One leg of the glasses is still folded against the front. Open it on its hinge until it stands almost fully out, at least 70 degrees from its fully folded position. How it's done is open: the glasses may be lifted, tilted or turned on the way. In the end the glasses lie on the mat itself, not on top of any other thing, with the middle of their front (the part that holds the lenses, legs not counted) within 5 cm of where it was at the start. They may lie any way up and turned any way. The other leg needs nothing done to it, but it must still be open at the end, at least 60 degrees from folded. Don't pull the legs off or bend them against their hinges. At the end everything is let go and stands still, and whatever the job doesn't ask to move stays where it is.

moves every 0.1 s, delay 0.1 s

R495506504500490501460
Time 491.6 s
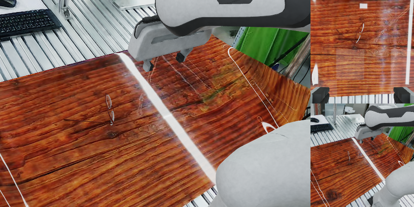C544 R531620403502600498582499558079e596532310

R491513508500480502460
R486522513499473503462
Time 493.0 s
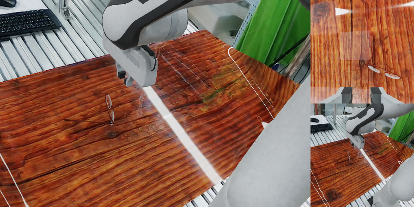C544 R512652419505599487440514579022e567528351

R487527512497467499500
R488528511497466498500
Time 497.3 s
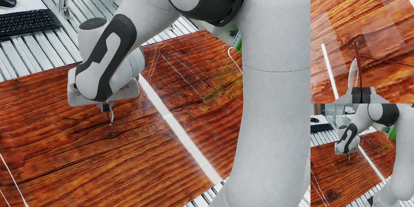C544 R506691428525597498405524481002e537548374

R489504500505515501500
R488504501505516502500
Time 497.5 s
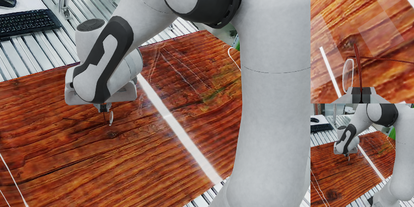C544 R504691427524597499403524492002e535549373

R488504502506516502500
R488504501507516502500
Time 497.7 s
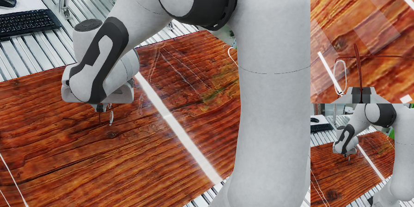C544 R500692428522598500403522508002e533550373

R489504502506517503500
R489504504506517503500
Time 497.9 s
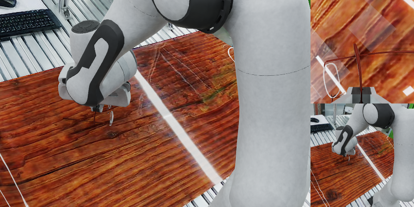C544 R499692428521598502404520518002e532551372

R490503506506517503500
R489503505506516503500
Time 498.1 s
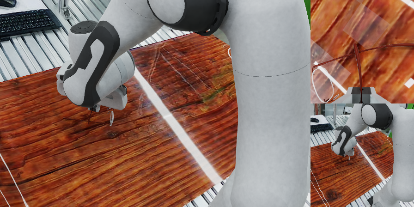C544 R497693429518598503406516531002e531552372

R488503505505516503500
R490503507505517503500
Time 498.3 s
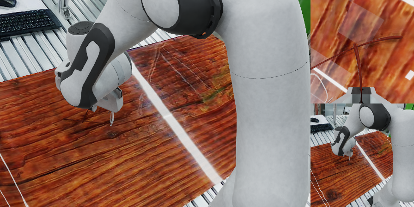C544 R494694430517598505411513543002e529553371

R490503509506517502500
R491503508506516502500
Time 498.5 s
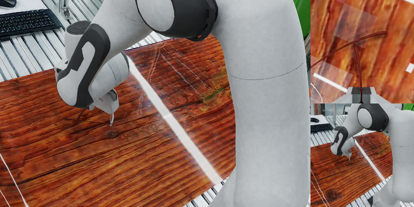C544 R492694432515599507417509555002e527554370

R491502508506516502500
R493502508505515503500
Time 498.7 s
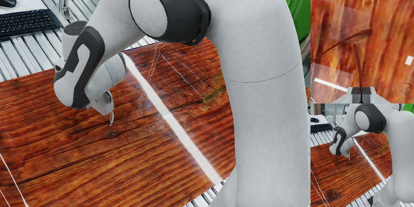C544 R490695434515598510426504567002e525556369

R495501506503509502500
R496501505503508501500
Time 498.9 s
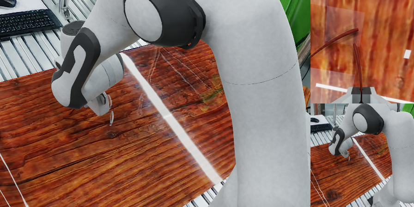C544 R489695435514598511430502572002e524556369

R496500506504510501500
R495501506504510501500
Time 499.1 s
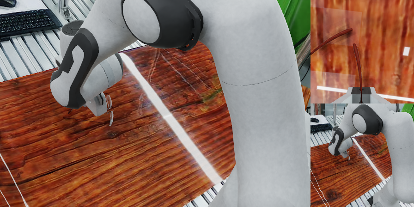C544 R488695436514598512435499576002e523557369

R497501503502506501500
R498501505502507501500
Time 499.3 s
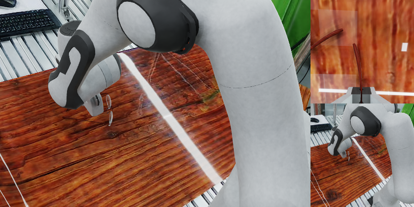C544 R487695437514598514440497580002e522558368

R498500507503509502500
R497501505503506501500
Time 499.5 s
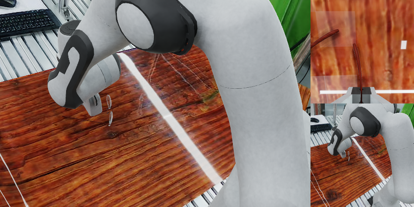C544 R487695438513598515446495584002e521559368

R498501501
hold
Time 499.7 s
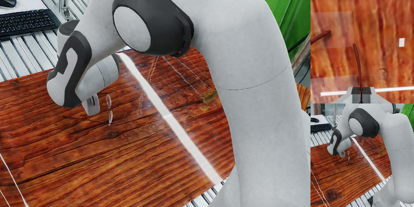C544 R486695439514598516448494585002e520559367

hold
hold
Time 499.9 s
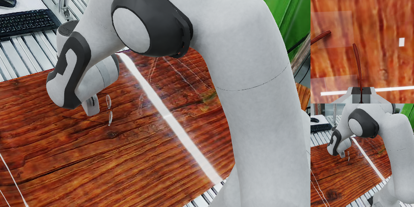C544 R487695439514598516448493585002e520559367

hold
hold
R499500500500500500523
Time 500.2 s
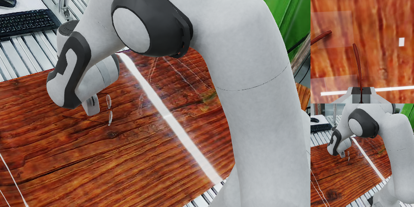C544 R487695439514598516448493585002e520559367

R500500500500500500523
R500500500500500500516
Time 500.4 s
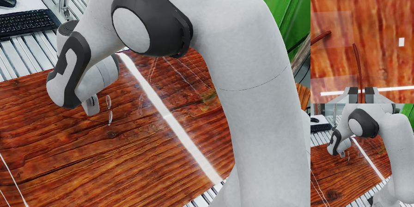C544 R486695439514598516448493585017e520559367

hold
hold
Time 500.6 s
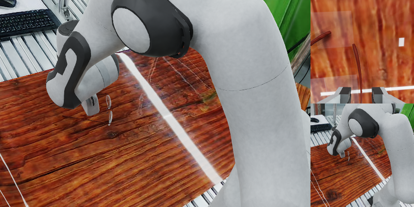C544 R486695439514598516448493585025e520559367

hold
R500492498
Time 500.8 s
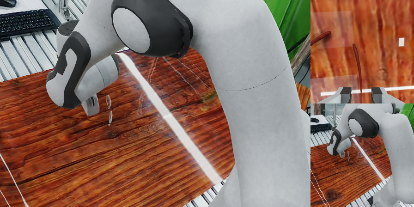C544 R486695439514598516448493585024e520559367

R499484497
R502469495
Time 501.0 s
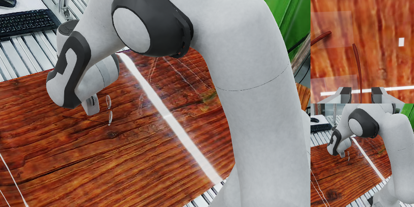C544 R486694439513598516448493585024e521558366

R505460494
R515457494
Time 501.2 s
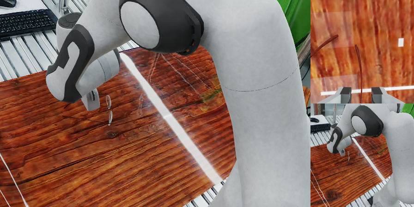C544 R486687438513598516448493585024e524554364

R520458494
R526464495
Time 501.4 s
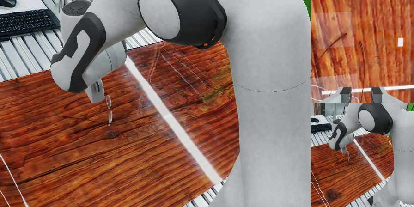C544 R491676437513598516448493585024e531546361

R527468496
R524477497
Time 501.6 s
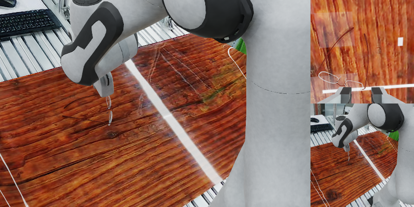C544 R495671436513598516448493585024e536542359

R521482498
R510492498
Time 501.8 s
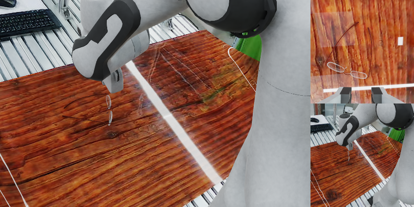C544 R500666436513598516448493585024e542538358

R503497498
hold
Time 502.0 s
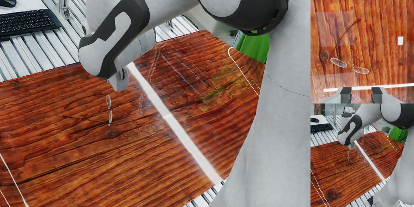C544 R501665436513598516448493585024e543537357

hold
hold
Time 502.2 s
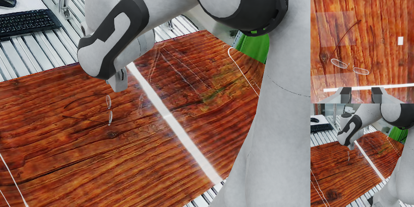C544 R501665436513598516448493585024e543537357

hold
hold
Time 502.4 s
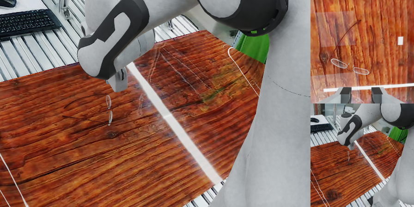C544 R501665436513598516448493585024e543537357

hold
hold
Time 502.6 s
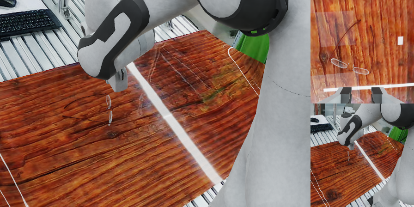C544 R501665436514598516448493585024e543537357

hold
hold
